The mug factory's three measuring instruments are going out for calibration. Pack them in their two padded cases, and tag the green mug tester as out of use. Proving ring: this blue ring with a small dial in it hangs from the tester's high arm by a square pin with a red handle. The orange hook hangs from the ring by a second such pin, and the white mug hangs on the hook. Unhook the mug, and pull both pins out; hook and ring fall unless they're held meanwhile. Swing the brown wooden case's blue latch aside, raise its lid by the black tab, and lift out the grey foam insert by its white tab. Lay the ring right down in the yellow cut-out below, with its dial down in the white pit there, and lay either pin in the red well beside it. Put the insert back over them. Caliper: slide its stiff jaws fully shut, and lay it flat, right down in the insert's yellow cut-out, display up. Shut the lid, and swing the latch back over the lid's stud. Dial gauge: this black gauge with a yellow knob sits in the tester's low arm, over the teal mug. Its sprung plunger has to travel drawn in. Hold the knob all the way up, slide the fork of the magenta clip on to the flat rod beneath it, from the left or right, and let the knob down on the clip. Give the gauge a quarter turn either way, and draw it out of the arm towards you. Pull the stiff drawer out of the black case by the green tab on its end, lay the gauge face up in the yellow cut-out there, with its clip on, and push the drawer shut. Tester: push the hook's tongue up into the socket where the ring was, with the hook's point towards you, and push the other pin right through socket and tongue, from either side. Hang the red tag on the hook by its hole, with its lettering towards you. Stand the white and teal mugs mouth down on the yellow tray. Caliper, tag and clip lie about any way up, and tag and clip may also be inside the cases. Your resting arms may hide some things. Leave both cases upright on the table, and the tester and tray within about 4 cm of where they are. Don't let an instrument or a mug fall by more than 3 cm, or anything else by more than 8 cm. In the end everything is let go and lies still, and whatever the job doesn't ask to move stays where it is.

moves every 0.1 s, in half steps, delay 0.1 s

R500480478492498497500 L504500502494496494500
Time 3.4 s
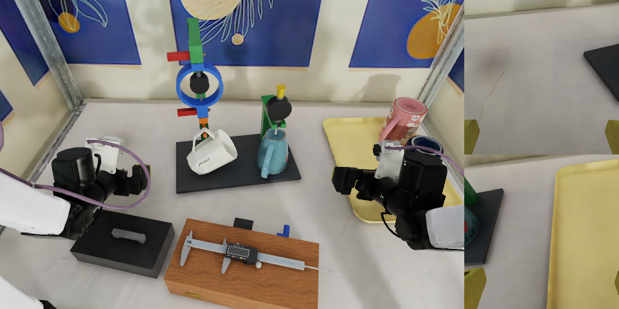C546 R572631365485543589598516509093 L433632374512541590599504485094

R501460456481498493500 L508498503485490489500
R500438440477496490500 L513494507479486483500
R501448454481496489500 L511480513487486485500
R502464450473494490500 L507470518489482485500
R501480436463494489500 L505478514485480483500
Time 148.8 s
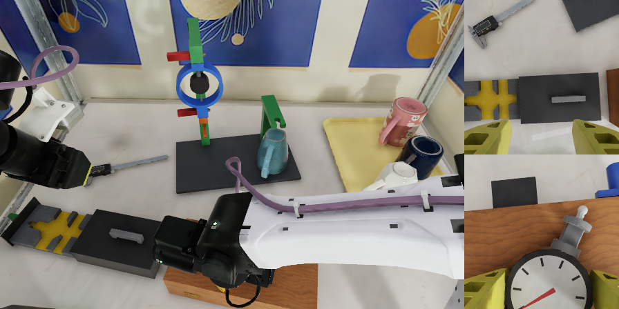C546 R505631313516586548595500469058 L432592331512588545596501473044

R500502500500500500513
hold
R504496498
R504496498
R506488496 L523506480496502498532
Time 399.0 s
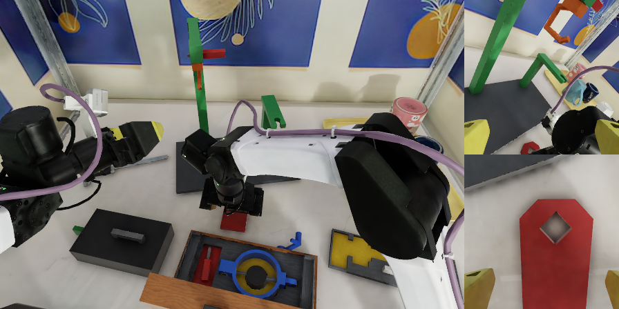C546 R498645349503596527599501484079 L462588355568514572566445449078

R508522505
R509522507498500500500
R507520508
R504514506
R502510504
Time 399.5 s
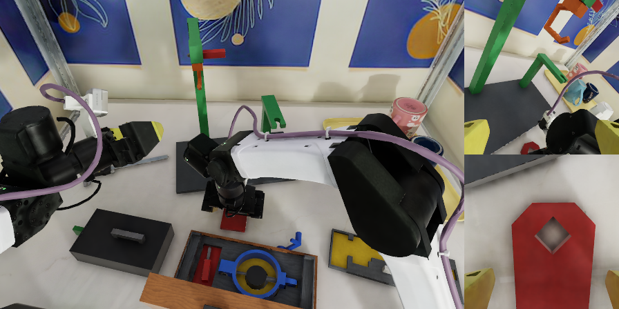C546 R499649349504596526599501484079 L462588355568514572566445449078

R502506502
R502506502
R502506502
R504506502
R504504502
R502504500
hold
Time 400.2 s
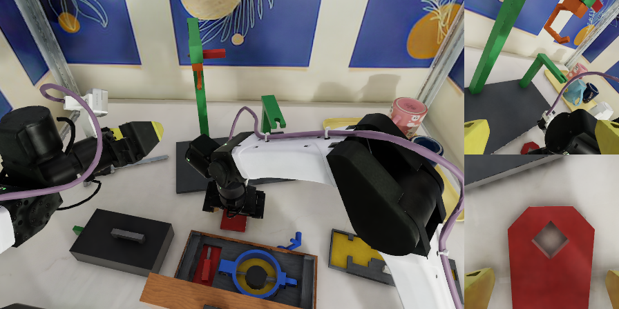C546 R500649350504596526599501484079 L462588355568514572566445449078

R498502498
R498502496
R498500496
hold
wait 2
R498498500498500500467
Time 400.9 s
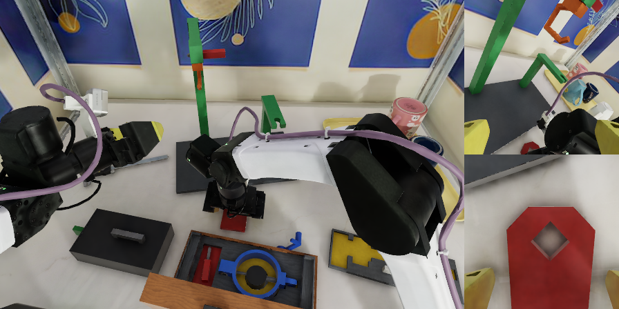C546 R500650350503596526599501484079 L462588355568514572566445449078

R500500500498500500467
R498498500500500500483
R498498502500500500490
R498498502500500500490
R498498502500500500490
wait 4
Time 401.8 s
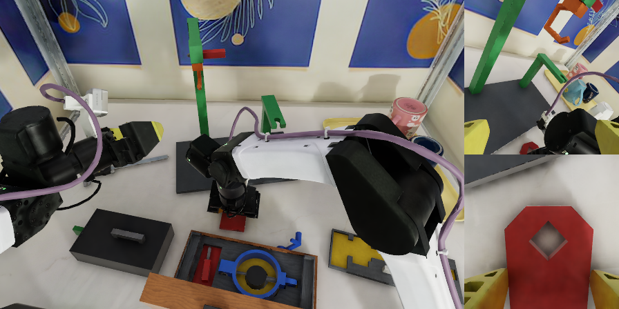C546 R499650350503597526599501484057 L462588355568514572566445449078

hold
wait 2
R500468500
R500438498
R502440498
R500434500501502518490
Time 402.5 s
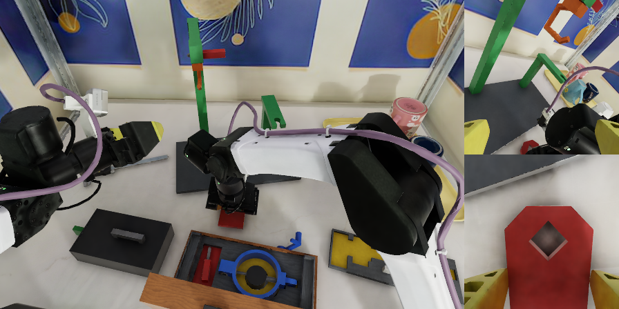C546 R498646351503597526599501484057 L462588355568514572566445449078

R498426500502502532490
R494414506505502546490
R487408515512502557490
R475414518516500561490
R469420516517498563490
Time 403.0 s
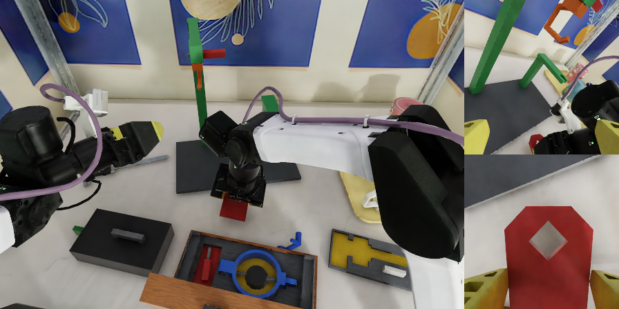C546 R500638351487596524597517481057 L462588355568514572566445449078

R463420519519494565490
R461416519521492567490
R461408521523490569490
R459402521525488568490
R459396521529486568490
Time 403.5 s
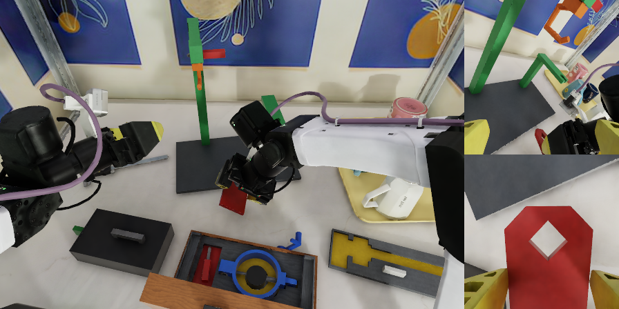C546 R499632352459587526587546481057 L462588355568514572566445449078

R459394517531484568490
R461390515533482568490
R463386513535480568490
R463382511537478568490 L511504489496512494500
R465378509539476567490 L525510480493524486500
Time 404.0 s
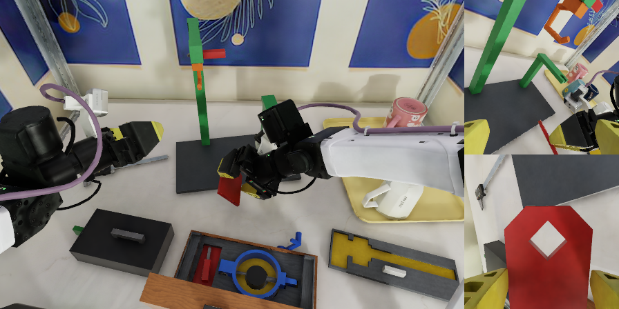C546 R497625353433568529569572490057 L462588355568514572566445449078

R466374504541474565490 L536514469488536479500
R470370500545474565490 L539512463488542475500
R474366496547472563490 L543504457488546473500
R475366492549470561490 L545496455490548471500
R477366488552468556490 L545494453492548471500
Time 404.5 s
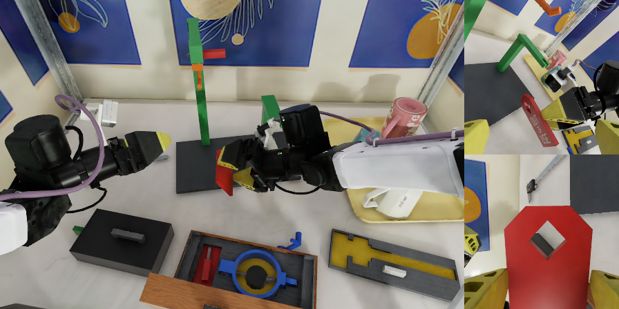C546 R494615355413542528545589507057 L468593351581512557549433444078

R481374483552466552490 L543494453492548471500
R484388477552464548490 L543492451492548471500
R488402475549464543490 L542490449494548470500
R492416473547466535490 L547482458498540476500
R494424470542472529490 L550474466503530482500
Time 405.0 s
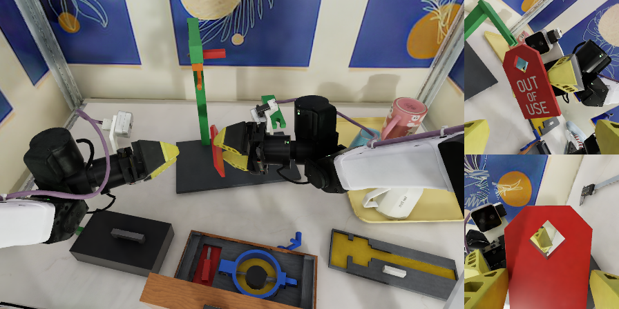C546 R490600355402511517516593533057 L476597346594500534520419444078

R496426472540476525490 L546466475507522487500
R496430476536480521490 L537470485507514489500
R499438482532484520490 L528478496506510494500
R499438486531486518490 L520482499504506496500
R499438488531486518490 L512482503504504498500
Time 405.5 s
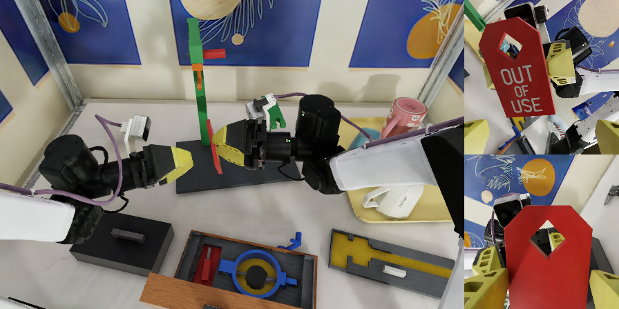C546 R489596352400502508506590544057 L482595342597495525511419442078

R499438488533486518490 L510482503504504498500
R499438486533484518490 L508484503
R501444486531486516490 L508486503
R503450486525490514490 L508486503
R505456488521494513490 L508488503
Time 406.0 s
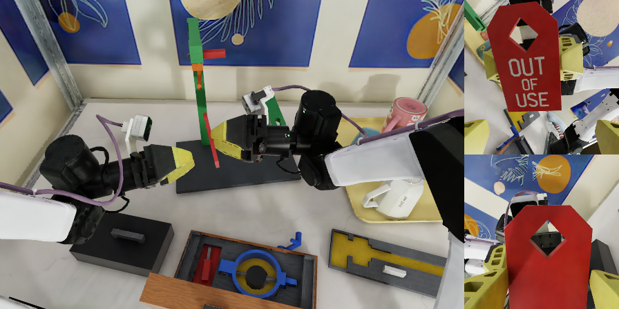C546 R488592352400496501497585552057 L482595341597494525510419442078

R505460490519496511490 L508488503
R503464492517496509490 L508488503
R503466492517498509490 L508490503
R504470494515498507490 L504492502
R504476494510500505490
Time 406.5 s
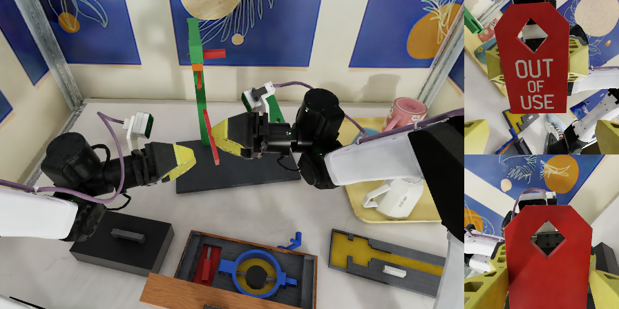C546 R489589351400494498494583556057 L483594342597493524509420441078

R502482496508500503490
R502486498506500504490
R502488498
R502490498
R500494500
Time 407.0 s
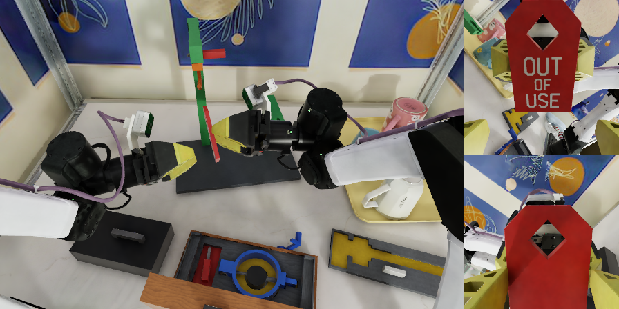C546 R489587351400491497492580559057 L483593342597493524509420441078

R500496500
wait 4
L517500507
L529498512500496500500
L537498517498494500500
L522506520496490500500
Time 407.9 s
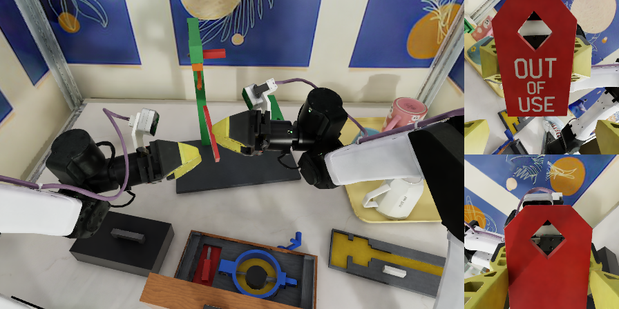C546 R489587351400491497491580560057 L487592341598492520506421439078

L516510523496488500500
L514510521498490500500
L517506517500492500500
L517504517500492500500
L515502515500492500500
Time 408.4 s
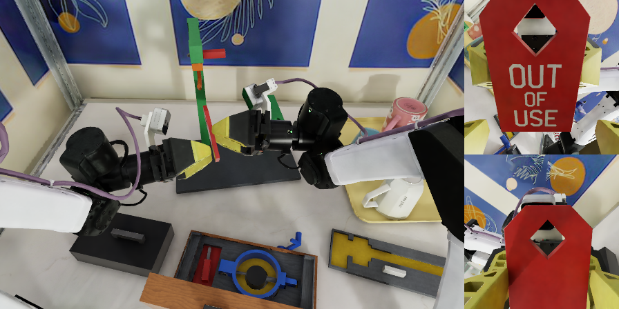C546 R489587351400491497491580560057 L491592342598492520506420441078

L515502515500492500500
L513504515500492502500
L507506516500492502500
L503508516500492502500
L499510516500492502500
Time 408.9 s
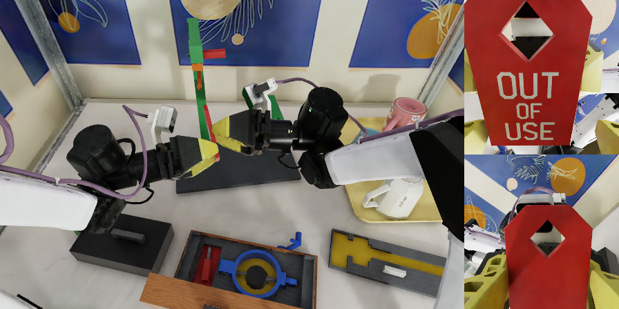C546 R489587350400491497491580560057 L494591342598491520505420441078

L499510514500492502500
L499508514500492502500
L499508514502492502500
L499508512502494502500
L501506508
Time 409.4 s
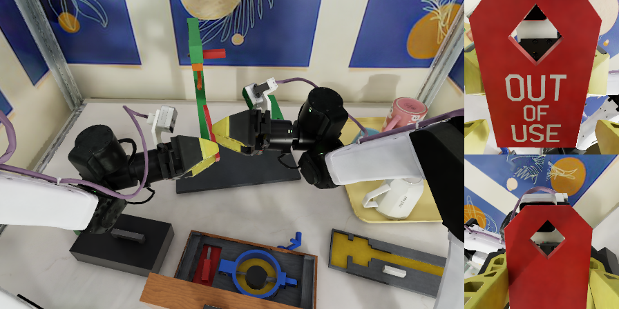C546 R489587350400491497491580560057 L494592343597492521506420441078

L500502504
hold
hold
hold
L500500498500500500469
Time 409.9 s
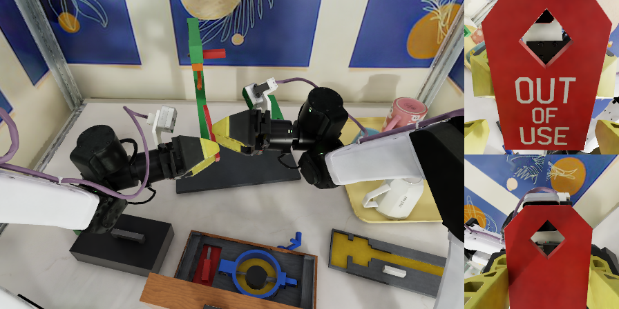C546 R489587350400491497491580560057 L494592344597492523508420440078

L500500498500500500469
L500500498500500500484
L500500498498500500491
L500500498498500500491
L500500498498500500491
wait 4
R500500500498500500514
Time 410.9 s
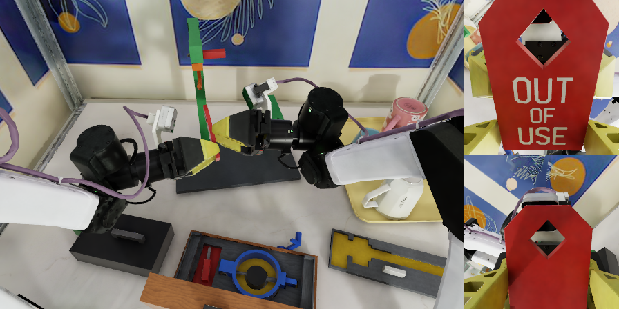C546 R489587351400491497491580560057 L494592344597492523508420440058

R500500500498500500514
R500500500500500500510
L498492498
L498490498
L498490498
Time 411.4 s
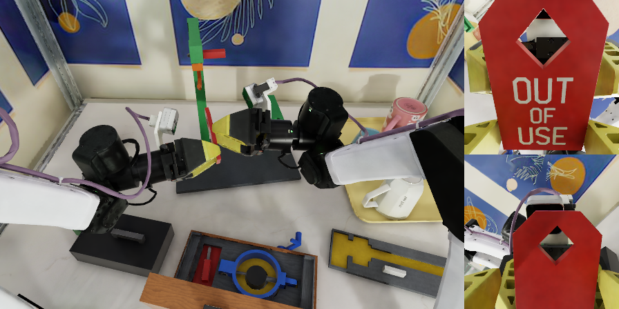C546 R489587351400491497491580559069 L494594344597494523509419442058

L498490498
L498490498
R514502499 L498490498
R528504498502498498500 L498492498
R550508496502504494500 L498494500
R566514491499508490500
R550540472500510478460
R529564458504510466460
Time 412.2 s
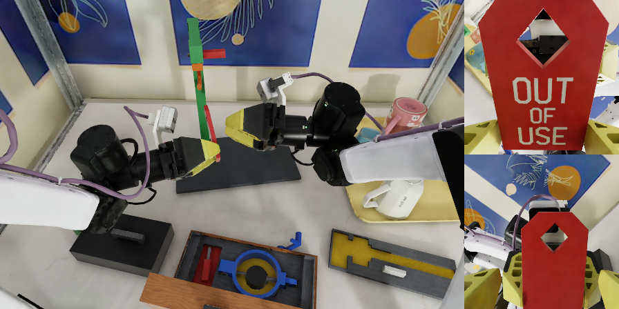C546 R496584352400492503496578562060 L494592344597493523508420441058

R520592448509508455479 L496502506501488510490
R528612448510506451500 L495500512503474520490
R536630447512504449500 L493502519506464530490
R544638445512500447500 L496516522505460536490
R535614455507498459500 L498536528496468532490
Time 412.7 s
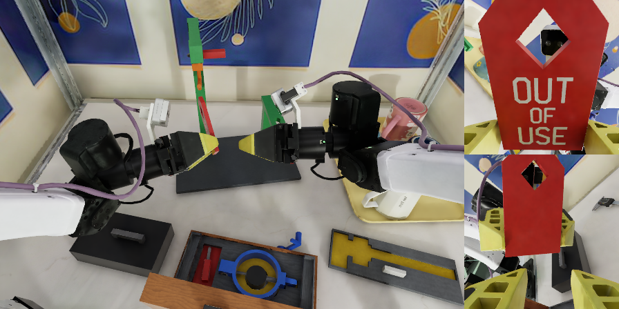C546 R502591343401513509516568572030 L493587343594495532517424437058

R543604455509496459500 L496542534495464536490
R555602456513496459500 L494536534499462538490
R549586462510496467500 L496522524502470530490
R555586458510494465500 L492510525504468532490
R561588453511492461500 L490512529504462534490
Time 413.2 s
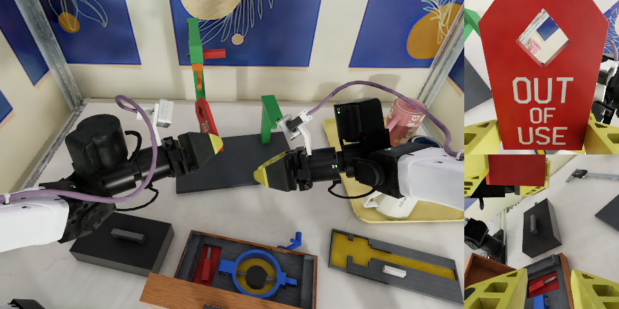C546 R510603338407535512530552580030 L492590347585510552543429444058

R551576458506492468500 L494510523504470530490
R557576456505492464500 L490508523506468532490
R565582453505490460500 L486510527507462536490
R553570458502492468500 L489506521504470530490
R561570455501492464500 L487500521506468532490
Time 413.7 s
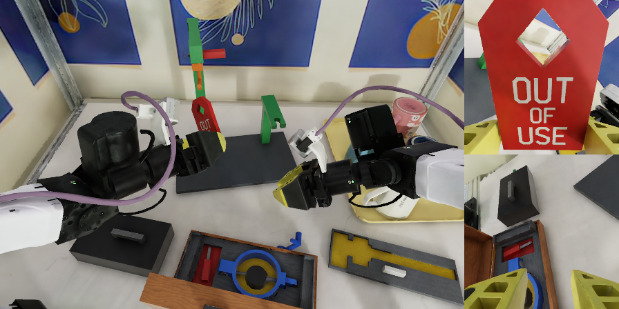C546 R520611334415551516537536585030 L492591349573521565561438451058

R567572451501490460500 L480500526506462534490
R557564456498492468500 L485500517506470530490
R565566451495490464500 L483500519506468532490
R570568447493488460500 L480506524507464536490
R559560452490490467500 L487506519504470530490
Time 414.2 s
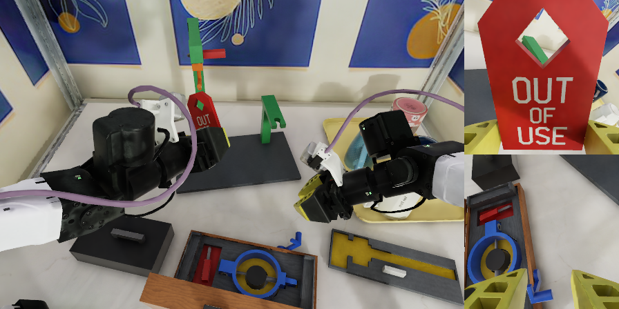C546 R531618331427566519541520589030 L491590352556526578577449461058

R564558447489490463500 L487510521504468534490
R572556445489488461500 L484518523503464538490
R563546451488490467500 L487518519500470534490
R568544447485490465500 L483516519503466536490
R572544443483488461500 L479514520503462540490
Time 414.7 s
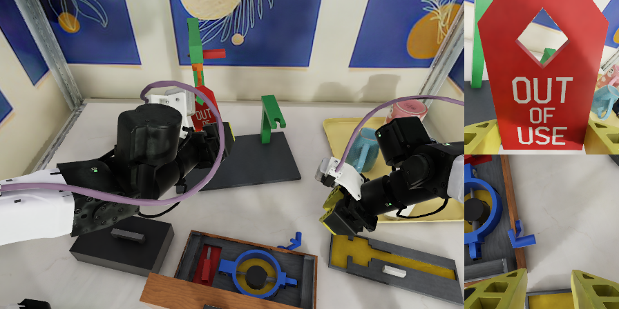C546 R543624328444580519542508591030 L490589354538529588589461475058

R561536449486490467500 L485514517503470536490
R566530447483490465500 L483514515503468538490
R574528444481490461500 L479514516503464540490
R564524449482492467500 L485514513501470536490
R568518445479490465500 L485514513501466538490
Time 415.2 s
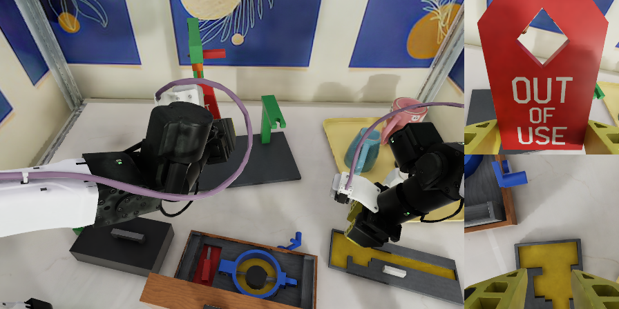C546 R556628323463591516539500592030 L488588357517529594596475491058

R574514441477490464500 L479516514501462542490
R562512445480492469500 L483516509501468538490
R560512444478492470500 L481522519498474532490
R556510444476492472500 L476524528498480528490
R556510444474494474500 L483522535498482526490
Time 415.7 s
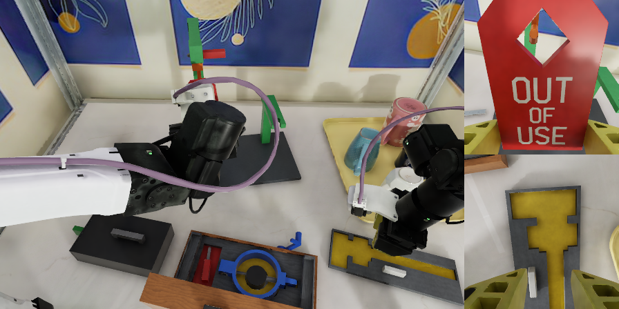C546 R568629318482598513536494593030 L487588360498528596599488506058

R546508449476494478500 L483522535498484524490
R535516451477494484500 L486516527497488520490
R525520456479494487500 L489510517497492516490
R517526459479496491500 L493506511499494512490
R513530457479498493500 L493508511499494512490
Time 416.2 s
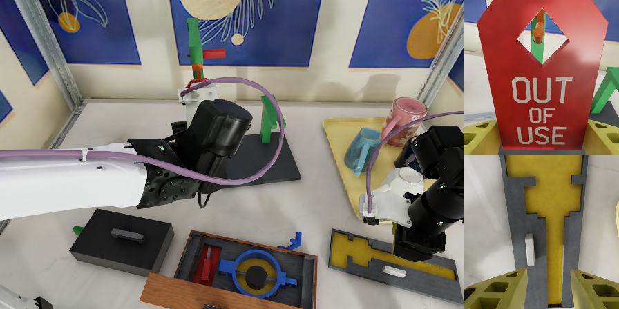C546 R576629316495600509533493594030 L486590363492528596599493511058

R511534457480498495500 L493508511497494512490
R511536457480498495500 L493508511497494512490
R511536461482498495500 L493510509497494512490
R508532465482500497500 L492512503497496510490
R506528468484500499500 L494512500497498508490
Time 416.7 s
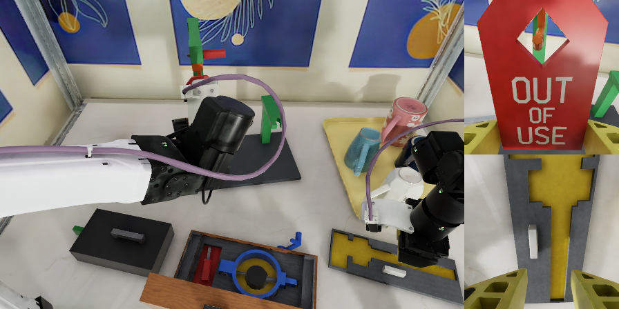C546 R578631314500600506532495595030 L486590365489527596599495513058

R502524470484500501500 L496508498496500506490
R500524470484500501500 L498506500
R498524470484500501500
R498524470484500501500
R498520474486500501500
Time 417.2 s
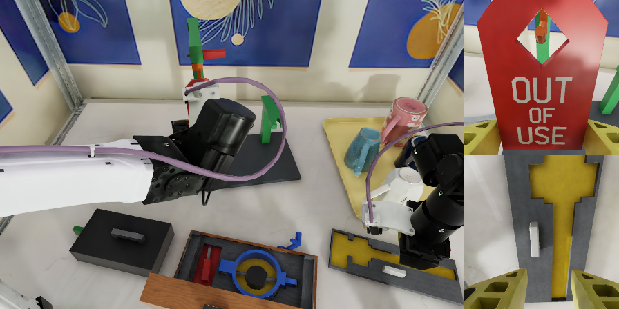C546 R579632313501600505532496595030 L485591365487528595599499513058

R499512482488500501500
R499508486492500501500
R499504488494500500500
R499502490
R499500492
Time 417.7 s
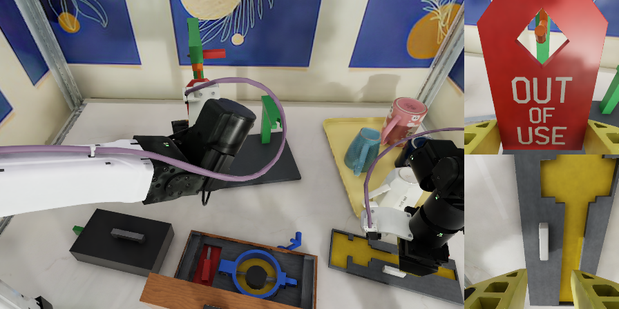C546 R579634311500600501532499595030 L485591365487528595599500514058

R499500492
R500500494
hold
hold
hold
